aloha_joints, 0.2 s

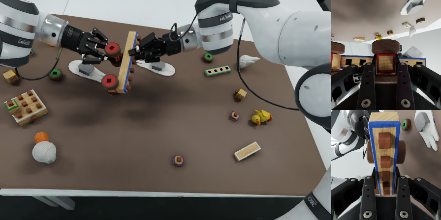R joints 1 31 19 -98 70 107 -42, 556 24 174, -27 92 -28, 20 -23 -95, 32. L joints -3 20 -11 -113 -76 108 -38, 565 91 156, -7 -95 -31, 97 -15 21, 32. Camera 8 11 714, 52 -15 -84, -2 -99 16
[-0.055, 0.348, -0.187, -1.974, -1.325, 1.888, -0.658, 0.36, 0.018, 0.537, 0.340, -1.702, 1.225, 1.869, -0.732, 0.37]

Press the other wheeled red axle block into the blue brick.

[-0.061, 0.365, -0.191, -1.950, -1.328, 1.894, -0.650, 0.00, 0.011, 0.542, 0.346, -1.708, 1.232, 1.868, -0.740, 0.00]
